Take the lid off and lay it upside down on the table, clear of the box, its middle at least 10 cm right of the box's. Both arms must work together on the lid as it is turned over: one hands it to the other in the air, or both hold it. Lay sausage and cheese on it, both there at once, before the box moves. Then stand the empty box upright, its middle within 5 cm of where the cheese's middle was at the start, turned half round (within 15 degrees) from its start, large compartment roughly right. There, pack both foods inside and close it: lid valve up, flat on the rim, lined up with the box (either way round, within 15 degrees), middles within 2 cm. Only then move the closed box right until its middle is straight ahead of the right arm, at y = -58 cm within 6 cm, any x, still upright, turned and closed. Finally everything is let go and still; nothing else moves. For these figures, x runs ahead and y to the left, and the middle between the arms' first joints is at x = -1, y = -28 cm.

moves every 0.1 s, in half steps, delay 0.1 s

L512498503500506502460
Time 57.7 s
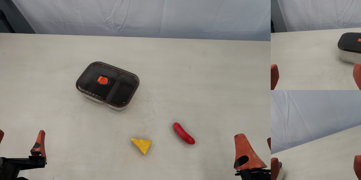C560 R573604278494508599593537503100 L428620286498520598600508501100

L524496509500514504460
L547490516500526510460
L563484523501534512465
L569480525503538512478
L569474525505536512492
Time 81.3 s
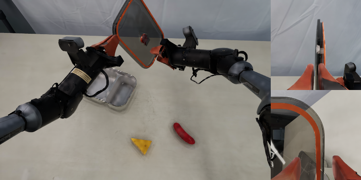C560 R522627361428547552554584499042 L490593346553493585575457450006

R504504506
R504504506
R504504504
R504506504
R506506504
R506506504
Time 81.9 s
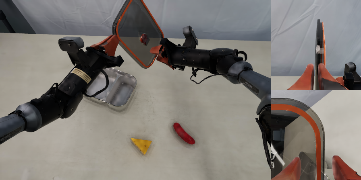C560 R522627361429547552554584499042 L490593346553493585575457450006

R504506504
R504506504
R506506504
R506506504
R504506504498504498460
R504506504498504498460
R506506504498504498473
R502500500498502500490
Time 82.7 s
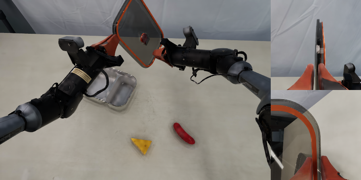C560 R522628362429547553555584499011 L490592346553493585575457450006

R500500500498502500490
R502502500498502500490
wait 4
L500502500498500500525
L500502500498500500525
L498504502500500502517
L492508504
L492508504
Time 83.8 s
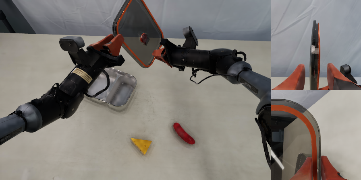C560 R522628362429547553554584497011 L491591345554492584573455449030

L490510506500496506500
L490512506498496506500
R500496500 L478514491498496506500
R500496500 L465518476496496506500
R498494500 L451520470496492506500
R498494500 L441520475494488504500
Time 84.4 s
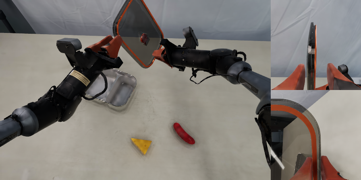C560 R522628362430548553555584497011 L490591342554491584572455448030

R516508489498496490490 L422514494494480502500
R531522478491490480490 L406508510490474500500
R544534466485486471490 L395506525488468499500
R558536461480484465490 L393510529484466499500
R564532459482484463490 L393516529482466497500
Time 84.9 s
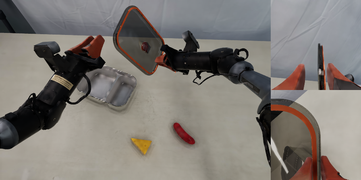C560 R526635357433559545565576495011 L477587340544490589576451457030

R566530459482482461490 L393518527480466497500
R568530459482484459490 L393516523480466495500
R572528458480486459490 L395514519480468495500
R576524460480488457490 L423512514484476497500
R580522462482490457490 L448514508488484501500
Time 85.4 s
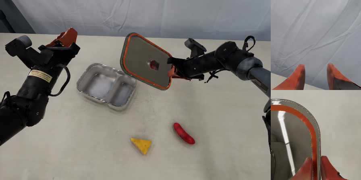C560 R539644348449582527584554494011 L458586344525497597579443478030

R584518464482492455490 L470516505490490502500
R586514466482492455490 L478518505492494504500
R591510468484494453490 L482518505494496506500
R591508470484496453490 L482516505494496506500
R591512472484498453490 L484516505494496506500
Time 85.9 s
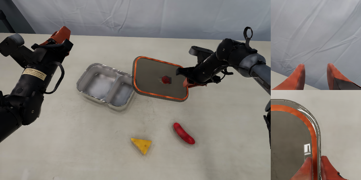C560 R555649340476596511597525496011 L455586345522498598578440482030

R585514474484498455490 L484518505494496508500
R559510481488500469490 L486518505494496508500
R543524486491500476490 L486516505494496508500
R531534488493500482490 L486516505494496506500
R522532491493500488490 L486518505494496506500
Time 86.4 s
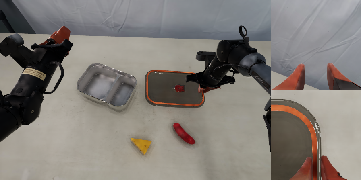C560 R568652335499600503600501495011 L455586345522498598578440482030

R514534493496498492490 L486518505494496506500
R508532500 L486518505494496506500
R506532502 L486518505494496506500
R504530502 L484518505494496506500
R504526502 L488516503494496506500
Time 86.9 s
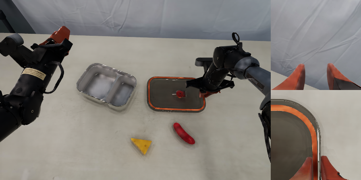C560 R570658334503600500600497496011 L455586345521499598578440482030

R504524502 L492514502496498506500
R504522502500500496490 L494512502496498506500
R504524502 L494512502
R504518502 L494512502
R504512502 L494510502
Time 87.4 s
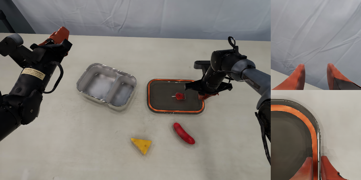C560 R571661334504600499600496496011 L454587345521500598579441483030

R504506502 L494510502
R502506502 L494510502
R502504502 L494510502
R502504502 L494510502
R502504502 L496508500
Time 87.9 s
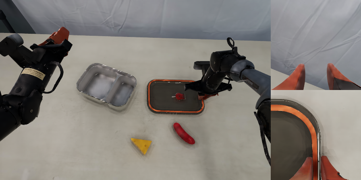C560 R571662334504600500600496496011 L454587345520500598580442484030

R502504502 L498506500
R502504502 L498506500
L498506500
L498504500
L498504500
L498504500
L498504500
L498504500
L500504500
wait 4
R500500500500500500540
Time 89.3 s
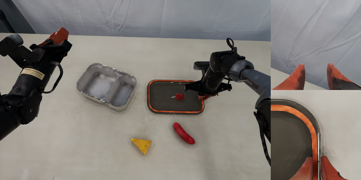C560 R571662334505600499600495496011 L453588345520501598580443484030

R500500500500500500540
R500500498500500500539
R500500496498500500520
R500502496498500500506
R500502494
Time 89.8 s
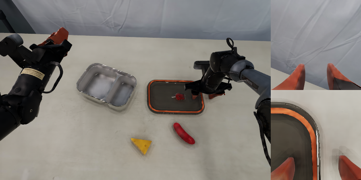C560 R571662335505600501600495496059 L453588345520501598580443484030

R498502494
R498502494
R498472490498498502500
R495444486
R487436475496490502500
R478438465496486504500
R463456448496474506500
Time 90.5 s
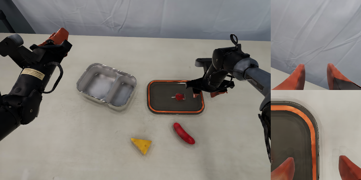C560 R571656334505600502600495497059 L453588345520501598580443485030

R453470428496466508500
R444482419498462510500
R440486421502460510500
R442486425506460510500
R444486427506458510500
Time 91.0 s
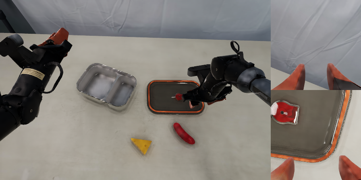C560 R561652319501600503597499523059 L453588345520501598580443485030

R446484424508458510500
R448482422508458510500
R452482420510458510500
R456484418512456509500
R465496432512462507500
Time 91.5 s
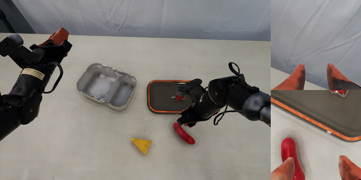C560 R552649303494599509587501550059 L453588345520501598580443485030

R469508447510470508500
R476528469508480506500
R481538483504486506500
R486538491502492504500
R488532493
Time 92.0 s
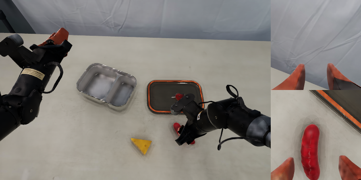C560 R548653297490599514578499562059 L453588345520501598580443485030

R492530492
R494528494
R496526494
R496524492
R496522492
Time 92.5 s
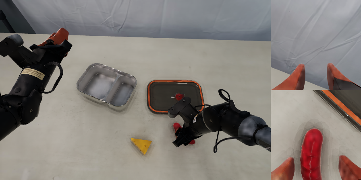C560 R547659298490598514578499563059 L453588345520501598580443485030

R496522492
R496522492
R496516492
R498510490
R498506490
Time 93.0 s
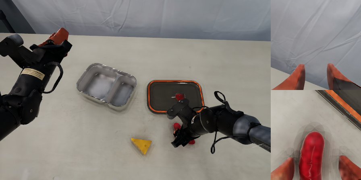C560 R546662298490598514578499563059 L453588345520501598580443485030

R498504490
R498504490
R500504490
R500504490
R498504490
R498504490
R500504490
R500504490
R498504490
R498504490
R500504490496498500495
R500504490496498500495
R500504490496500500490
R500504490496500500490
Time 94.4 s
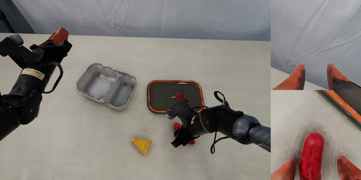C560 R546662298490598515578499563054 L453588345520501598580443485030

R500504490496500502490
R500504490496500500490
R498504490496500500490
R498504490496500500490
R500504490496500500490
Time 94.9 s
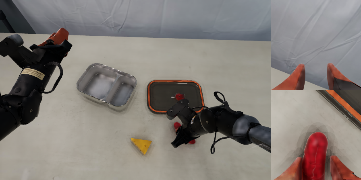C560 R546662298489598514577499563033 L453588345520501598580443485030

R500504490496500500490
R500504490496500500490
R500504490496500500490
R500504490496500500490
R502504490496500502495
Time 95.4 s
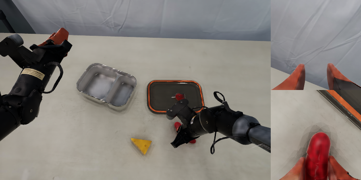C560 R546662298489598514577499563028 L453588345520501598580443485030

R502504492498500500495
R498476496498502500495
R496448502496506500505
R491436520498512502500
R488436537498518502500
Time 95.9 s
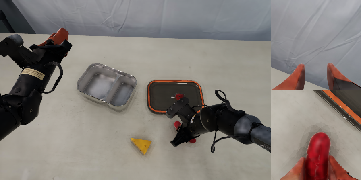C560 R545657299489599513579501561028 L453588345520501598580443485030

R490456535500516500500
R493472524500512500500
R499486514498510500500
R499492512496508498500
R497494514496508498500
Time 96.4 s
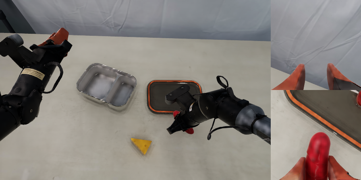C560 R543651305489598516584501554028 L453588345520501598580443485030

R499494512496506498500
R500496506
hold
hold
R502496498
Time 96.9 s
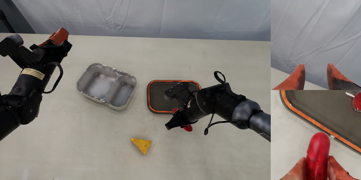C560 R543651307490598515586501551028 L453588345520501598580443485030

R502496498
hold
hold
hold
hold
hold
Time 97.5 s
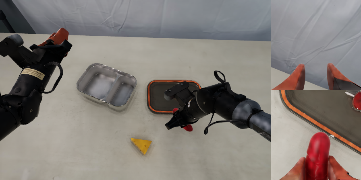C560 R543651307490599514586501551028 L453588345520501598580443485030

hold
R497496512500506500500
R491494524500512502500
R484492541500520502500
R482494549498524502500
